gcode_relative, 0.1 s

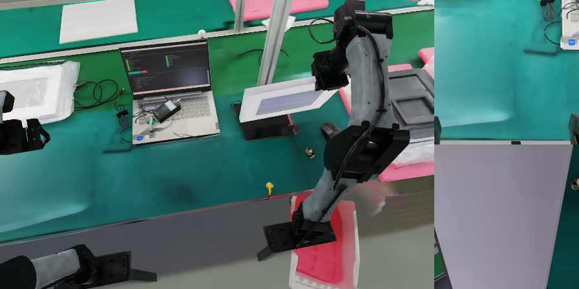R 358 -409 272, 29 -6 -96, -96 -2 -29, 23. L 274 360 313, 48 1 -88, 3 -100 0, 97. Camera -91 -36 817, 48 -8 -87, -17 -99 0

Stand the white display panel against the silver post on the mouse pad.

T1 G91 G1 X-0.5 Y0.1 Z0.2 A0.0 B0.0 C0.0 S0.0
T2 G91 G1 X0.0 Y0.0 Z0.0 A0.0 B0.0 C0.0 S98.1
